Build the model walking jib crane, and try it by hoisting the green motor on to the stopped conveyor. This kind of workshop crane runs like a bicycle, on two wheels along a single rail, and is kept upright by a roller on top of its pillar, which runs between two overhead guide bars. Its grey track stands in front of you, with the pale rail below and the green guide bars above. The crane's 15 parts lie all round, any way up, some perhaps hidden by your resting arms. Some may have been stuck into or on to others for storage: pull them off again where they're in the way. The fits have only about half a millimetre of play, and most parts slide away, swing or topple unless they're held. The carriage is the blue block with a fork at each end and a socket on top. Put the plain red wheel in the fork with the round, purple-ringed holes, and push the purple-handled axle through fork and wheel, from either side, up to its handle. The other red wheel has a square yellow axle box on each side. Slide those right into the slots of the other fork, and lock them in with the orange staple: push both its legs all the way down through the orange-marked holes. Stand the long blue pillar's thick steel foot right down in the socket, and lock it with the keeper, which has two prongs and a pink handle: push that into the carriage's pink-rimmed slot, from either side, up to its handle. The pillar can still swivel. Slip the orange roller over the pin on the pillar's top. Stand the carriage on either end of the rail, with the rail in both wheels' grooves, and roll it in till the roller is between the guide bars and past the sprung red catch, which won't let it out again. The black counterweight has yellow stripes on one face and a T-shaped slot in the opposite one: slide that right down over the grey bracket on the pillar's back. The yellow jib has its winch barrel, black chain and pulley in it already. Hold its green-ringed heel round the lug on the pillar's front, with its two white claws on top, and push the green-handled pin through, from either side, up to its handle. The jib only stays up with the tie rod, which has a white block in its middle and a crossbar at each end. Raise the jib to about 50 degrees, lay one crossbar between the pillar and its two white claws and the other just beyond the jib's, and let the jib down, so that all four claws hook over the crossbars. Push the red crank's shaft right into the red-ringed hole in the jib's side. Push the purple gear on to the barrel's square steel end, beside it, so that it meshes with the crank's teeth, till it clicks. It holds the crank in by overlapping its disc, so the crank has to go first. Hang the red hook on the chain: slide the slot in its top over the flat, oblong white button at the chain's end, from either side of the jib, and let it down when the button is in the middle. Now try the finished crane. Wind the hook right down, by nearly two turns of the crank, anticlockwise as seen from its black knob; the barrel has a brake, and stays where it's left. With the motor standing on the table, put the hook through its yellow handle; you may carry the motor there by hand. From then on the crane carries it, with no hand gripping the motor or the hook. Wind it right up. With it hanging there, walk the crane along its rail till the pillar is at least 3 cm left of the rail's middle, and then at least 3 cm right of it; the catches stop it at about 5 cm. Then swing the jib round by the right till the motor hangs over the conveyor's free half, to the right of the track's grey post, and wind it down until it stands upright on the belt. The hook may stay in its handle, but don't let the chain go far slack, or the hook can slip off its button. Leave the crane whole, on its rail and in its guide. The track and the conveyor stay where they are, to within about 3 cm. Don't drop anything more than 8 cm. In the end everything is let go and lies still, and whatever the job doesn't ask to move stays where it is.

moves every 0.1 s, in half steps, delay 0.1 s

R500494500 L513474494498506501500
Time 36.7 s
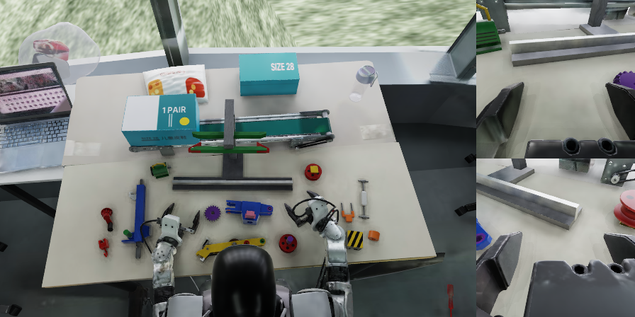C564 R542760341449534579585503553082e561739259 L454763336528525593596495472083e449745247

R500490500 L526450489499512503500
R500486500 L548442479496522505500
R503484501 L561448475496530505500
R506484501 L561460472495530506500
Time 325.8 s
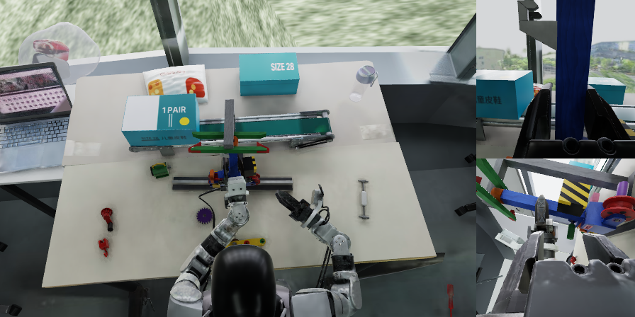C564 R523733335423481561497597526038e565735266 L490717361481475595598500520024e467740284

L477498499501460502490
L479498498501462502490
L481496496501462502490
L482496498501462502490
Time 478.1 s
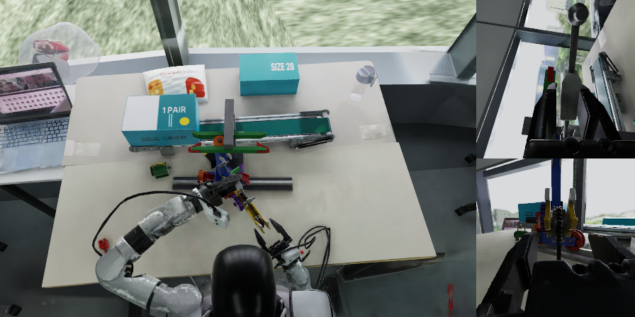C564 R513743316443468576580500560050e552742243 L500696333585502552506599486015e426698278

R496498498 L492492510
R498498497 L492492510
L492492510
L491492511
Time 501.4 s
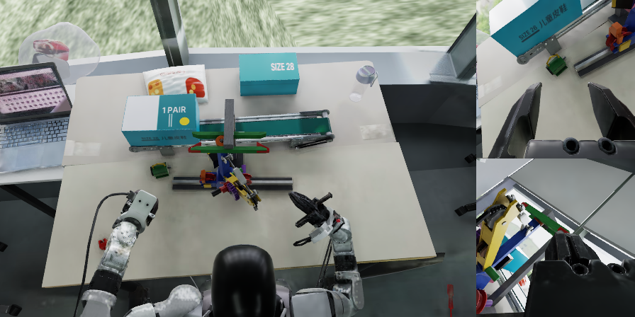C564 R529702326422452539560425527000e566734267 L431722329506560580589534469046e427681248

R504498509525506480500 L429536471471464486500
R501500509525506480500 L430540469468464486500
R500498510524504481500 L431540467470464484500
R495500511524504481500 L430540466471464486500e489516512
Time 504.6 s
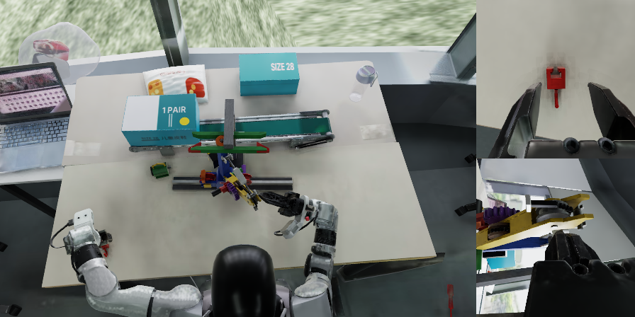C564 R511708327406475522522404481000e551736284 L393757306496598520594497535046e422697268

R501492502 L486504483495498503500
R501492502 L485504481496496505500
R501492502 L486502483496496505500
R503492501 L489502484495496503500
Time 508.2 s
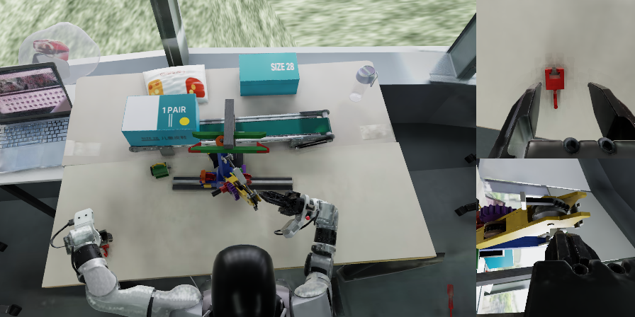C564 R511707328406474522522404481000e551735284 L393757306496598521594496535046e422697268

L485502481495496506500
L486500483495496503500
L487500485495496503500
L486500483495496503500
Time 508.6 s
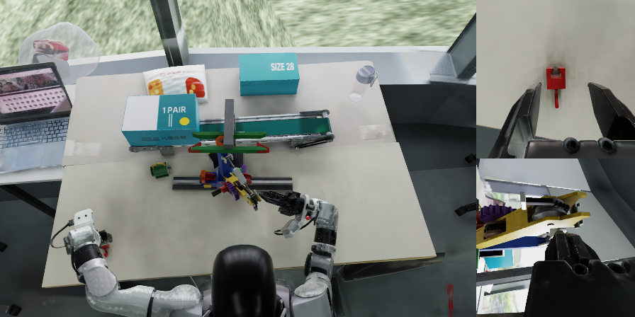C564 R511707328406474522522404481000e551735284 L393757306496598520594497535046e422697267

L486502483493498505500
L486502483495498506500
L485502481495496506500
L487502482495496503500
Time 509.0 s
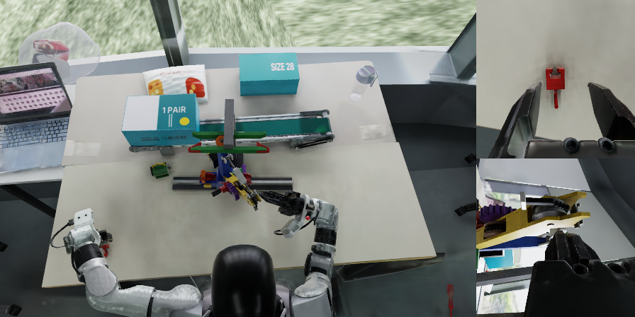C564 R511707328406474522522404481000e551735284 L393757306495598520594497535046e422697268

L483502483495496503500
L479506480495494506500
L477508477493494507500
L480512478492494506500
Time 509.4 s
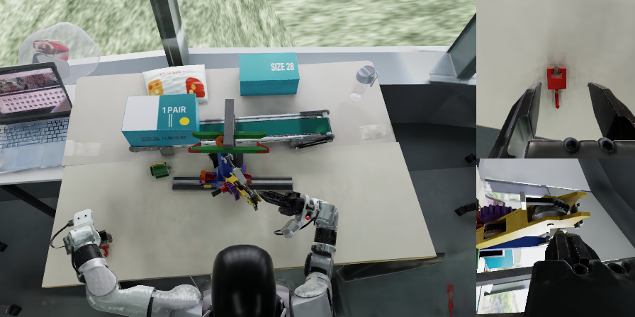C564 R511707328406474522522404481000e551735284 L393758305495598520593497535046e422698268

L481512479492494506500
L480512478492492506500
L477510477491492508500
L477512474490494507500
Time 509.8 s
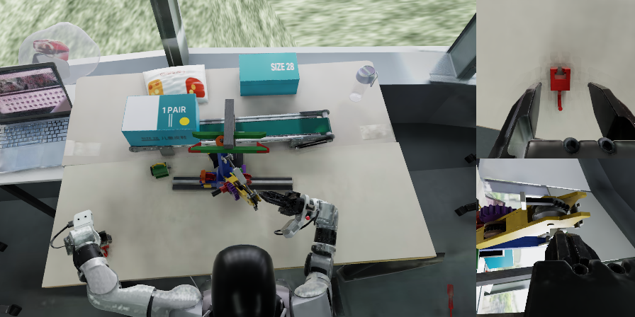C564 R511707328406474522522404481000e551735284 L392759305494598518593499538046e422699269

L481508476492496506500
L482506478493496505500
L484502480493496505500
L484502480495496506500
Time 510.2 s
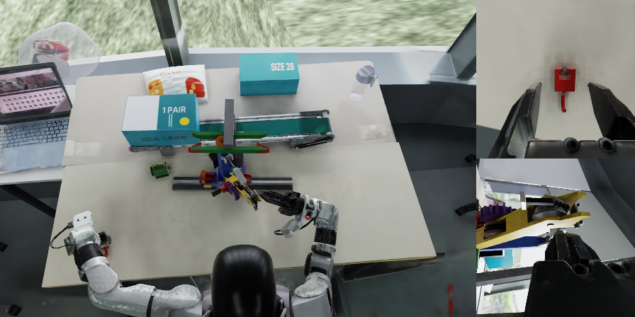C564 R511707328406474522522404481000e551735284 L391760304494598518592499538046e422699269

L485502479493496505500
L486502480493496505500
L486500483496496505500
L486500483495496506500
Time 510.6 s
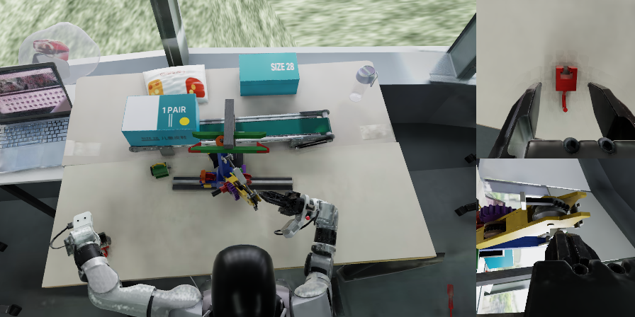C564 R511707328406474522522404481000e551735284 L391760304493598517592500538046e422699269

L486500483495498503500
L483498483495498503500
L485500481493496505500
L485502481495496506500
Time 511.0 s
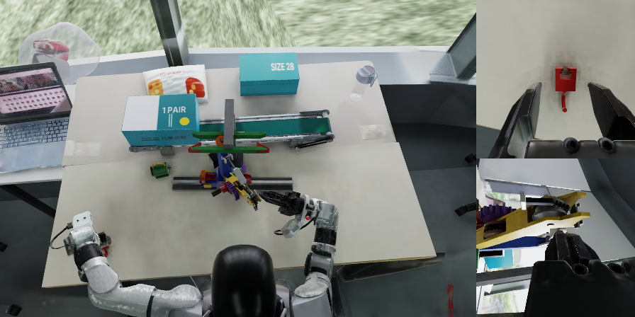C564 R511707328406474522522404481000e551735284 L391760304494598518592499538046e422699269

L487502482493498505500
L489500484495498503500
L485498481495496506500
L485500481495496506500
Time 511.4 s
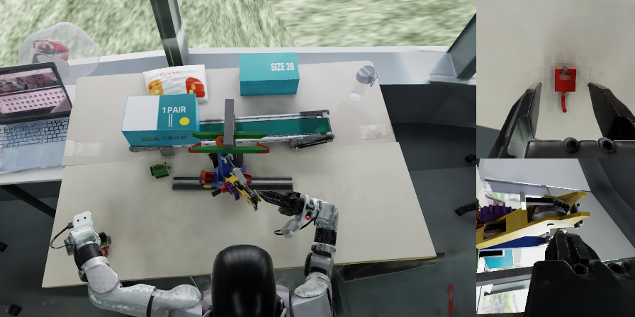C564 R511707328406474522522404481000e551735284 L391760304493598517592500538046e422699269

L485500481493496505500
L485500481495496503500
L484500480493496505500
L485502479493498505500
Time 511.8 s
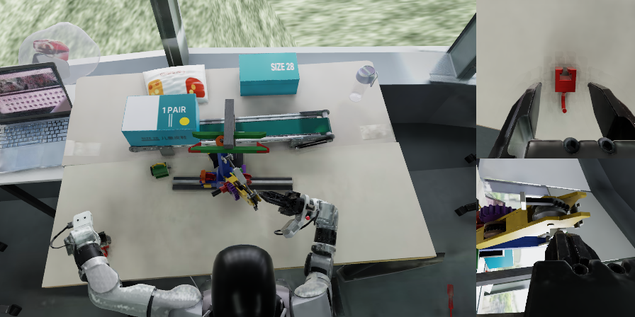C564 R511707328406474522522404481000e551735284 L391760304493598518592499539046e422699269

L484502480493498505500
L485502481495498506500
L484500480495496506500
L486500480493496505500
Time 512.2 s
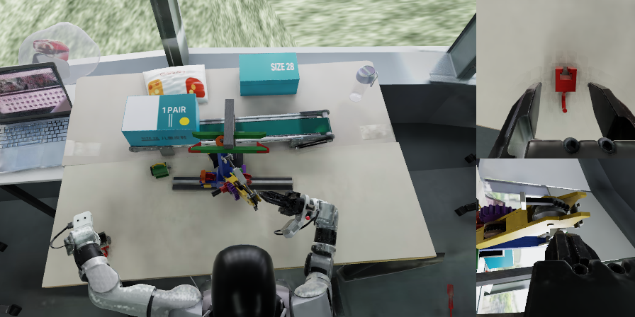C564 R511707328406474522522404481000e551735284 L391761304493598517592499538046e422699269

L485498481496496505500
L485498481495496506500
L485500481496496505500
L485508486495498503500
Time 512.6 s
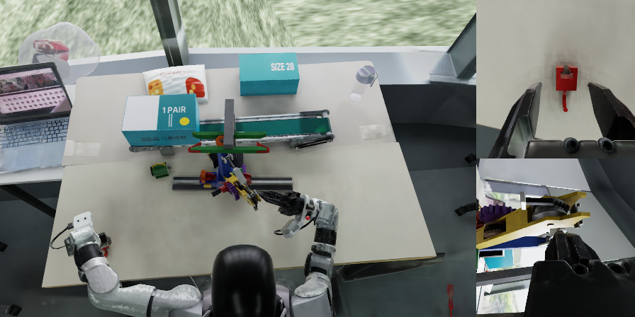C564 R511707328406474522522404481000e551735284 L391761304493598517592500538046e422699269

L485516486495498503500
L480520485495496506500
L480518482495496506500
L481516484495496506500
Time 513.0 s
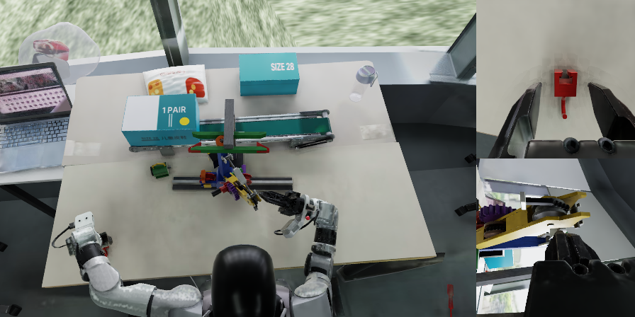C564 R511707328406474522522404481000e551735284 L391763305494598518592499538046e423701270

L483512483495496506500
L483512483493496505500
L485508481493496505460
L484504480493498505460
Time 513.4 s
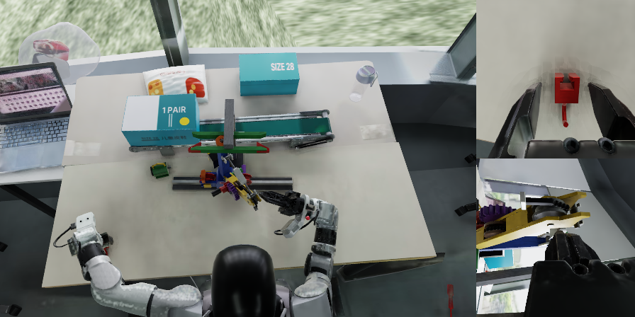C564 R511707328406474522522404481000e551735284 L391765305493598518592499539039e423702270

L482500481495498506469
L481500479495498506479
L482500478493498507479
L482500478493496507479
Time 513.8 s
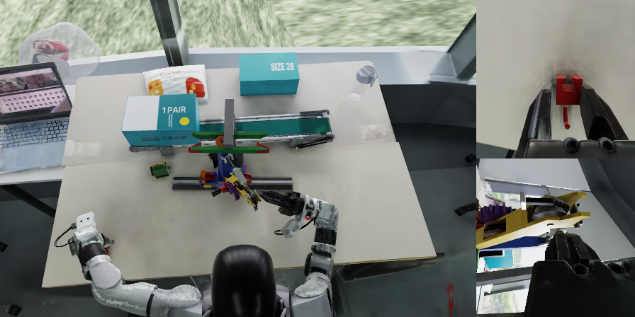C564 R511707328406474522522404481000e551735284 L391765306494598518592499538022e423702271

L482494478493496505490
L482488478493496505490
L482488478493496505490
L481494476493496507490
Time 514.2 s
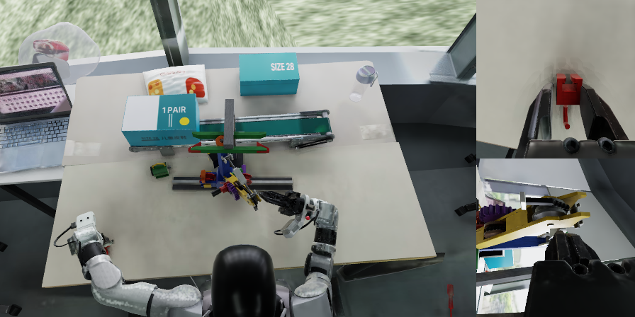C564 R511707328406474522522404481000e551735284 L391765306494598518592499538022e423702271

L482496478493498507490
L484498480495498506490
L482498481495496506490
L482498481495496506490
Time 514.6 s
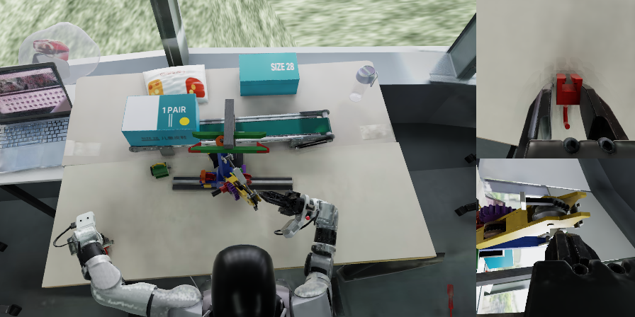C564 R511707328406474522522404481000e551735284 L391764305493598517593499538022e423702271

L482498481495496506490
L482496481496496505490
L482496481496496505490
L483498483496496505490
L482498481495496506490
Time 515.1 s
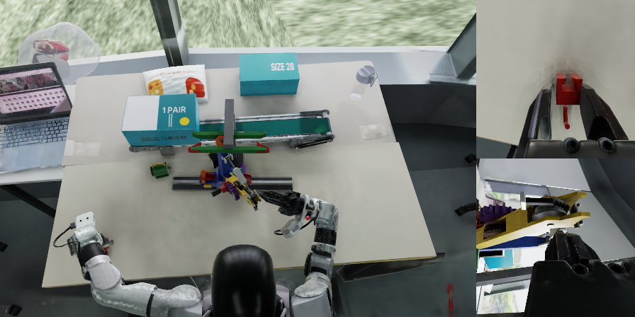C564 R511707328406474522522404481000e551735284 L391764305493598517592500538022e423702271

L482498481493496505490
L484498480493496505490
L482498478495496506490
L484500480495498506490
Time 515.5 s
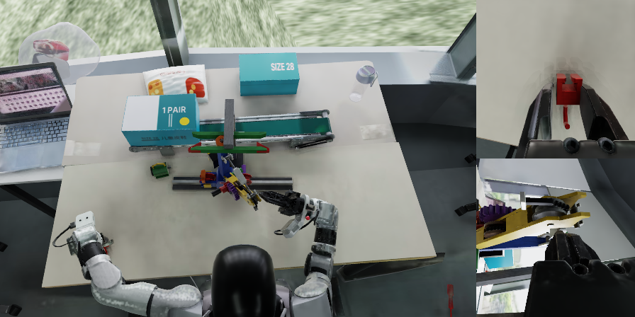C564 R511707328406474522522404481000e551735284 L391764305493598517592500538022e423702271

L485498481496498505490
L484498484496498505490
L484498484496496505490
L483498483495496506490
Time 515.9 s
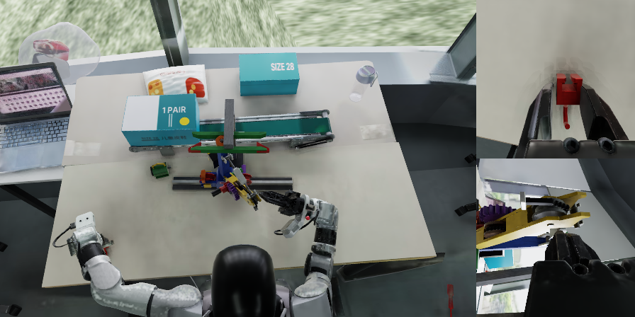C564 R511707328406474522522404481000e551735284 L391764305493598517593500538022e423702270

L485498481493496505490
L485498481493496505490
L483498483495496503490
L484500480493498505490
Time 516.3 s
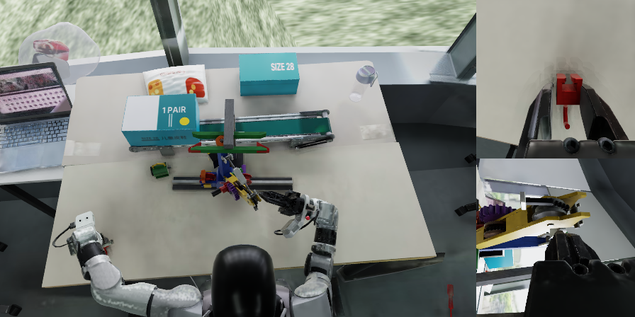C564 R511707328406474522522404481000e551735284 L391764305493598518592499539022e423702271

L484500480495498506490
L484500480495498506490
L485500481495498506490
L483498483495496506490
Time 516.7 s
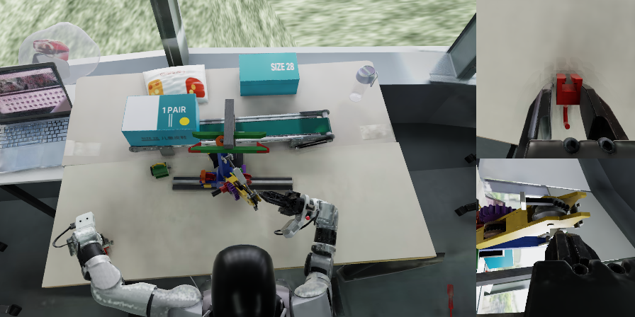C564 R511707328406474522522404481000e551735284 L391764305494598517593499538022e423702271

L483498483495496506490
L484498484496496505490
L484498484496498505490
L486498483496498505490
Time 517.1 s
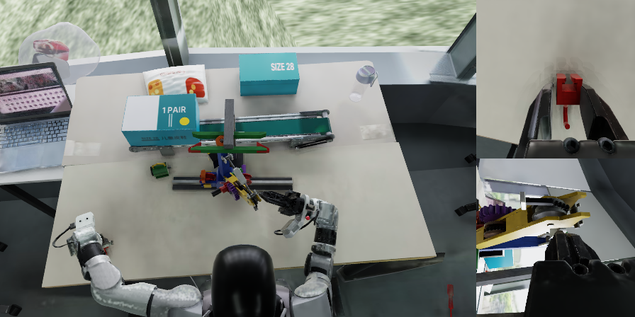C564 R511707328406474522522404481000e551735284 L391764305493598517592500538022e423702271

L485498481496496505490
L485498481495496503490
L483496483495496503490
L482498481495496506490
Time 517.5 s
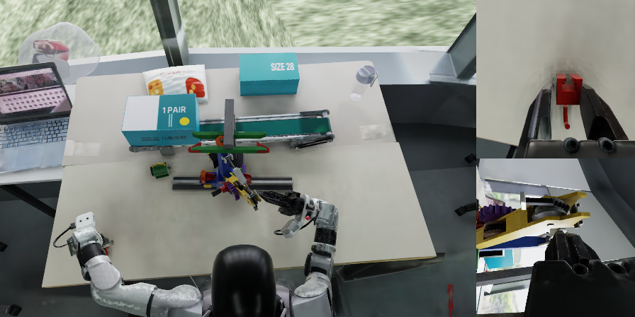C564 R511707328406474522522404481000e551735284 L391764305494598518592499538022e423702270

L484502480492498506490
L486502480493498505490
L485498481495496506490
L484498480495496506490
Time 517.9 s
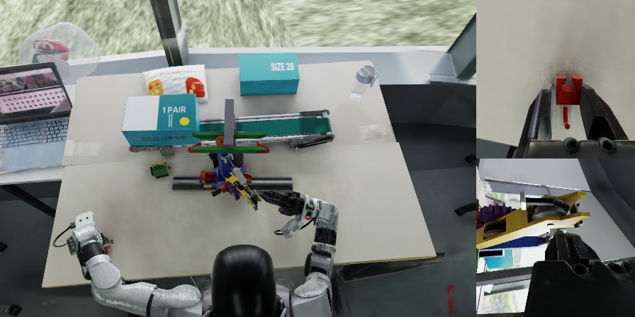C564 R511707328406474522522404481000e551735284 L391764305494598518592499538022e423702271

L485498481495496506490
L484498480495496506490
L484498480495498503490
L484498480495498503490
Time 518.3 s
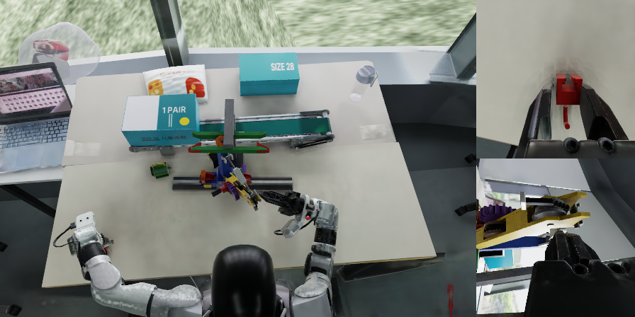C564 R511707328406474522522404481000e551735284 L391764305493598518592500538022e423702270

L481498479495496506490
L482500481495496506490
L485500481495496506490
L485498481495498506490
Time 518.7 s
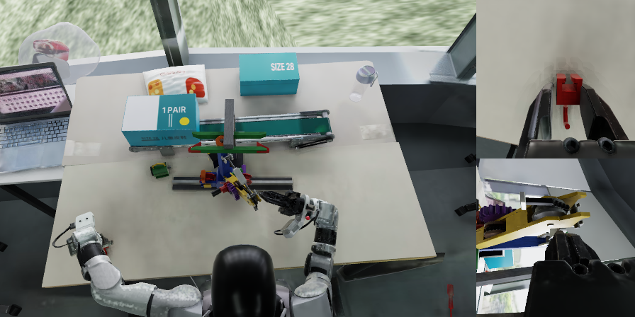C564 R511707328406474522522404481000e551735284 L391764305493598517592500538022e423702270

L486498483493498505490
L483498483493496505490
L481498479495496506490
L482500478495496506490
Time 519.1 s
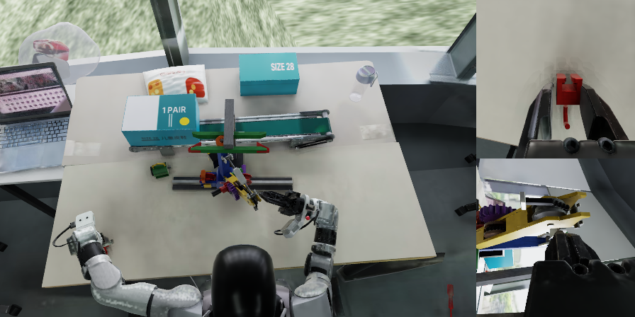C564 R511707328406474522522404481000e551735284 L391764305493598518592499538022e423702271

L485500481496498505490
L484498484496498505490
L483498483495496506490
L484498480493496505490
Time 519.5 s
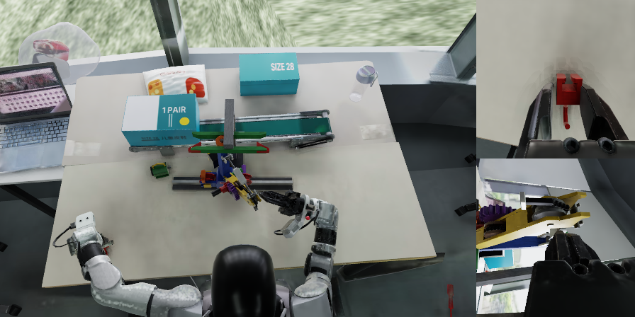C564 R511707328406474522522404481000e551735284 L391764305493598518593500538022e423702271

L485498481493496505490
L485498481495496506490
L484500480495498506490
L485500481495498503490
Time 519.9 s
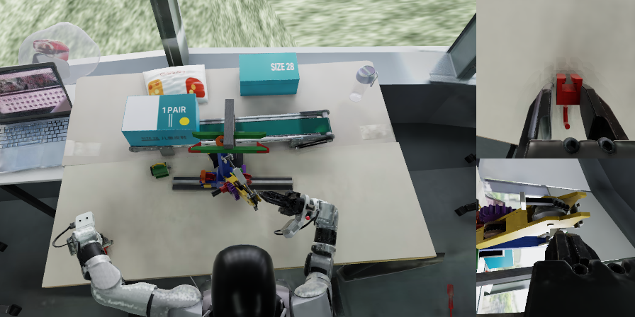C564 R511707328406474522522404481000e551735284 L391764305493598517592500538022e423702271

L483498483496498505490
L481498479495496506490
L485498481495496506490
L483498483495496506490
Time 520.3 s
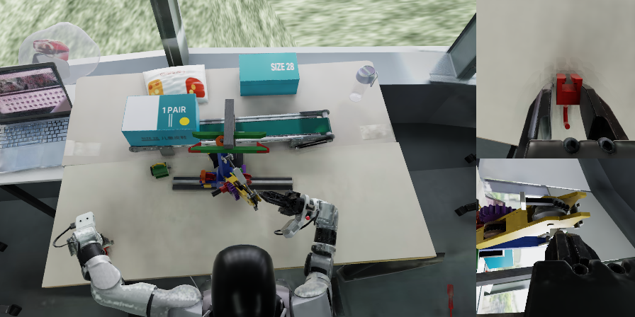C564 R511707328406474522522404481000e551735284 L391764305493598517593499538022e423702270

L485498481493496505490
L483498483493496505490
L484498480493496505490
L482500478495498506490
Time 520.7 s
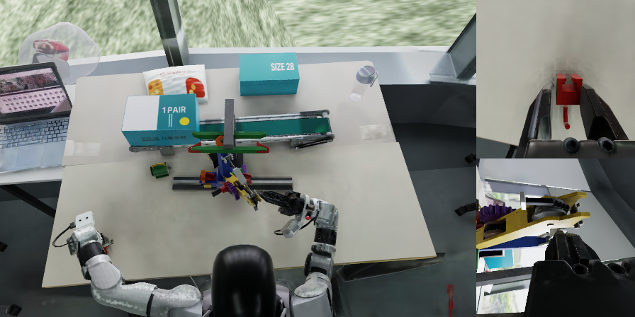C564 R511707328406474522522404481000e551735284 L391764305493598518592499539022e423702271

L484500480495498506490
L485498481495498506490
L483498483496496505490
L486498483495496503490
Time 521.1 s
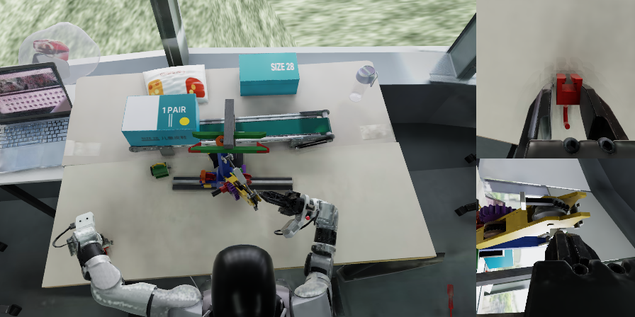C564 R511707328406474522522404481000e551735284 L391764305493598517592500538022e423702271

L484496484496496505490
L483498483495496506490
L485500481493498505490
L484498480493498505490
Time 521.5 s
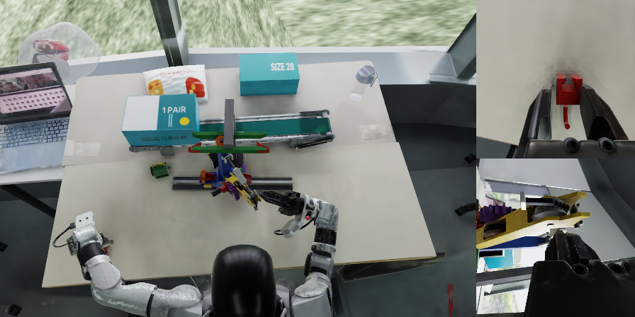C564 R511707328406474522522404481000e551735284 L391764305493598518592500538022e423702271

L484498480495496506490
L484500480495496506490
L485500481496496505490
L483498483496498505490
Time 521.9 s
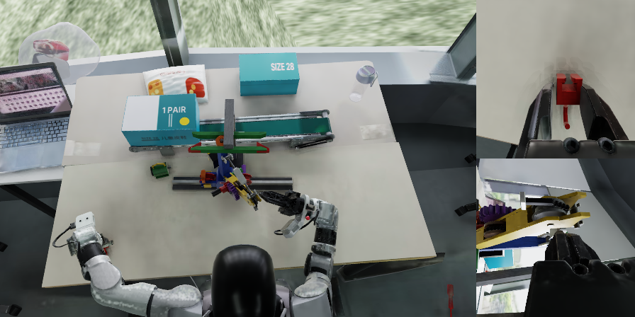C564 R511707328406474522522404481000e551735284 L391764305493598517592500538022e423702270

L483498483496498505490
L485498481493496505490
L484498480493496505490
L482498478495496506490
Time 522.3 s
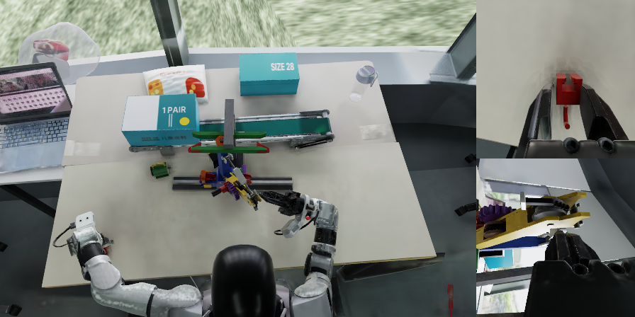C564 R511707328406474522522404481000e551735284 L391764305494598518592499538022e423702270

L484500480495498506490
L485500481493498505490
L484498484496496505490
L482498481495496506490
